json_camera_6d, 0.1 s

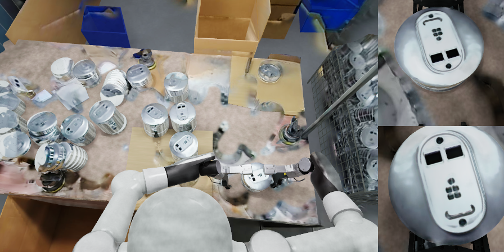R 404 263 1197, -42 38 82, -1 -91 41, 63. L 199 267 1197, 45 36 81, 2 91 -41, 63. Camera 1214, -1 -41 -91
{"right": {"position": [0.404, 0.263, 1.197], "rotation": [-0.905, -0.165, -0.391, -0.013, -0.910, 0.414], "gripper": 0.063}, "left": {"position": [0.199, 0.267, 1.197], "rotation": [0.891, -0.202, -0.408, 0.017, 0.910, -0.413], "gripper": 0.063}}

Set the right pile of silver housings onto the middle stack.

{"right": {"position": [0.396, 0.263, 1.197], "rotation": [-0.904, -0.164, -0.395, -0.016, -0.910, 0.414], "gripper": 0.062}, "left": {"position": [0.198, 0.267, 1.197], "rotation": [0.890, -0.201, -0.409, 0.016, 0.910, -0.413], "gripper": 0.062}}
